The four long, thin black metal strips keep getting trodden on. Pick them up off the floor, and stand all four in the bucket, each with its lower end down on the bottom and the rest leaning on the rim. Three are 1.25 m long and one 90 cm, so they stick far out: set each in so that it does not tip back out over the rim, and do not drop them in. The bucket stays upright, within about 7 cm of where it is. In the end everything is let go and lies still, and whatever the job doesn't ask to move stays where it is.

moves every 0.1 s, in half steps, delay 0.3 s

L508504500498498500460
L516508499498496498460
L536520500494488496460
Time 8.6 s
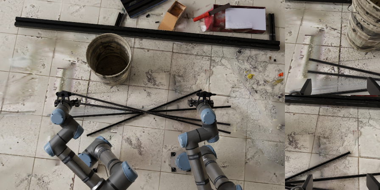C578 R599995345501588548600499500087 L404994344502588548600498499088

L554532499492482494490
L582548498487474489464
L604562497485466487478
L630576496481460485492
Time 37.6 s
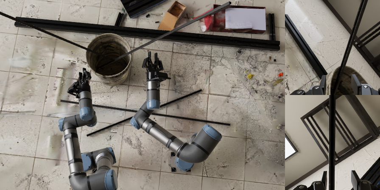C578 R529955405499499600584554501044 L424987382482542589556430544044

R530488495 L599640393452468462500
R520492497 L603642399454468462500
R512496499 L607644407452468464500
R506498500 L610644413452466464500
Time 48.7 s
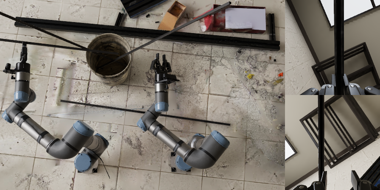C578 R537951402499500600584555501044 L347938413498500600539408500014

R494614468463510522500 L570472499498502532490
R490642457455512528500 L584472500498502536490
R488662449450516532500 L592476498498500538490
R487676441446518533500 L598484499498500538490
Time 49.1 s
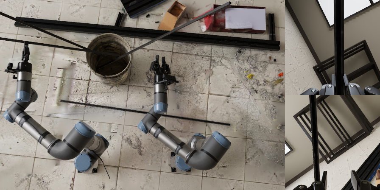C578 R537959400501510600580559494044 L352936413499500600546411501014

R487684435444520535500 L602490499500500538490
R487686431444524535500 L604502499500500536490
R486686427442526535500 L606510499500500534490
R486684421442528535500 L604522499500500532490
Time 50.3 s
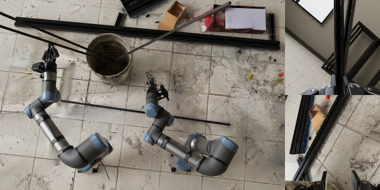C578 R530999375508573568540559430044 L386942414499501600577437501015

R473660391439542523500 L568584499499500512490
R471656390439542523500 L564588499500500510490
R471656388439542521500 L560592499500500510490
R471646392443542521500 L558594501500500508490
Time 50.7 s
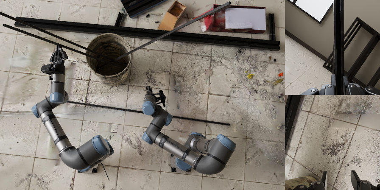C578 R527999362508589545522543412044 L395951414499500600581442501015

R473640397445540519500 L556596501500500506490
R476624411453536516500 L550590500
R480614421459530514500 L544584500
R485596441467524510500 L536570500
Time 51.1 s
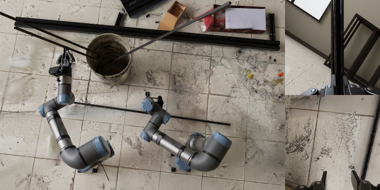C578 R523999349505598521502521402044 L402962414499500600583445501015

R488584455476516507500 L528560499
R493564472484512503500 L522544499
R497550482490506502500 L516534499
R498534490494504502500 L510522500
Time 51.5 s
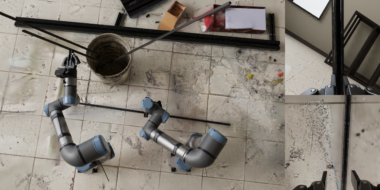C578 R521999340501600504490504401044 L407971414499500600584446501015

R500522494 L506514500
R500514496 L504510500
R500508498 L502506500
R502506498 L502504500
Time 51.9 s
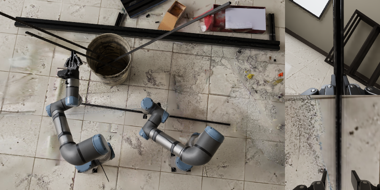C578 R520999338500600500487500401044 L409975414499500600584446501015

hold
hold
hold
hold
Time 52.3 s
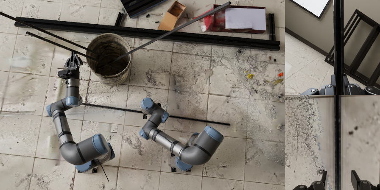C578 R520999338500600500487500401044 L409975414499500600584446501015

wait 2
R498502500 L500500500500500502530
R498508500 L500500500500500502530
R498520500 L500500498500500502530
R498532500 L500500498500500500530
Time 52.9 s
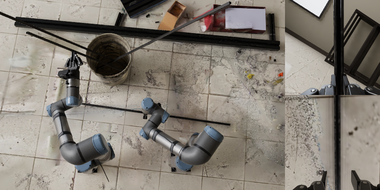C578 R520999338500600500487500401044 L409975414499501600584446501015

R498548500 L500500490500500500525
R498560500 L501500482500500500510
R498564500 L500498460
R498562500 L501498442
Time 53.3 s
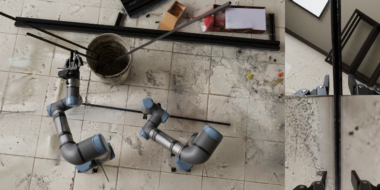C578 R520999338500600500487500401044 L409976414499501600584446501045

R498554500 L502498424
R498546500 L502498412
R498534498 L502498416
R498524498 L502498424
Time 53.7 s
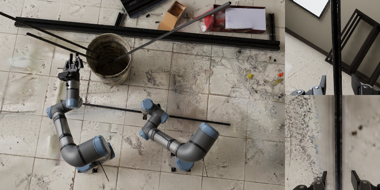C578 R520999338500600500487500401044 L409976409499501600584446501044

R500516498 L501500442
R500510500 L500500456
R500506500 L501500470
R500504500 L501500480
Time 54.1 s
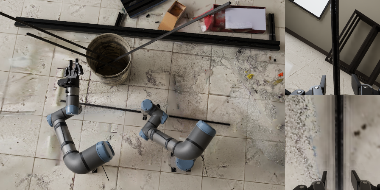C578 R520999338500600500487500401044 L410975399499501600584446501044

L501500488
L500500494
hold
hold
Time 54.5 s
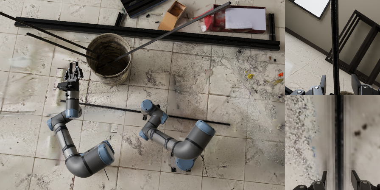C578 R520999338500600500487500401044 L410976395499501600584446501044

hold
hold
R500500500502500500460
R500500500502500500460
R500500500500500500460
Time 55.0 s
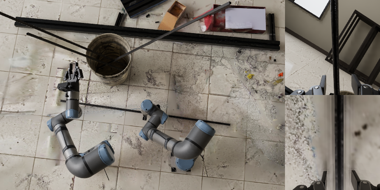C578 R520999338500600500487500401044 L410976395499501600584446501044

hold
R500498500500500500467
R500498500500500500483
R500498500500500500485
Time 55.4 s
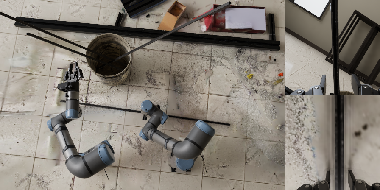C578 R520999338500600500487500401017 L410975395499501600584446501044

R500498500500500500485
R500488502500500500485
R500480502
R504454506502498500490
R507432512506498500490
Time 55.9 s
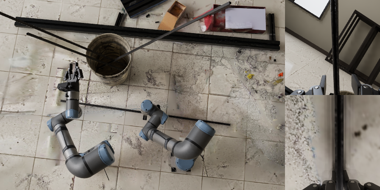C578 R520999338500600500487500401015 L410975395499501600584446501044

R521400527514494499490
R534374540520492499490
R553352557530488497490
R569336571538484498490
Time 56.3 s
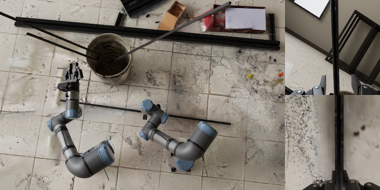C578 R521999339500600501487501401015 L410975395499501600584446501044

R580326580546482496490
R588320586548480496490
R592316587550480496490
R594314587552482497490
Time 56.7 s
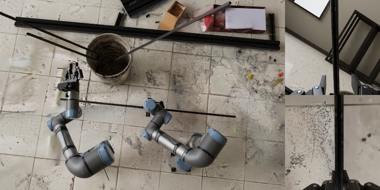C578 R527999346500599514493514401015 L410975395499501600584446501044

R594314585552482495490
R594312583552482495490
R594312581552482493490
R594310579552482493490
